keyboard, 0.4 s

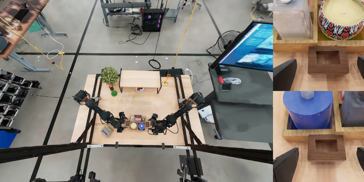R 115 1010 118, -70 71 4, 6 0 100, 69. L -97 1014 130, 71 71 -4, -5 -1 -100, 71. Camera 1037, 0 91 42, 100 0 0

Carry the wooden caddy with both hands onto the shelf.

R> a6 f6 s1 L> d3 f3 x1
